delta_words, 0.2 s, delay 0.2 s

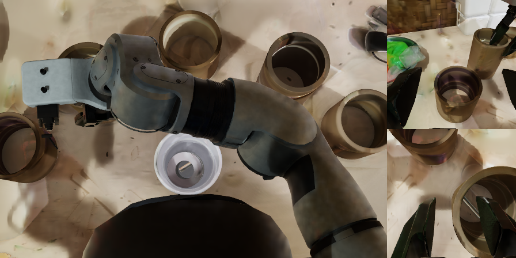R -149 587 135, -51 86 -5, -8 1 100, 39. L -279 529 30, 28 25 93, 96 -2 -28, 82. Camera 710, 0 99 17, 100 0 0

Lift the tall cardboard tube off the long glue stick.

R left 1 down 15 near 2 tipleft 1 close 1 L right 0
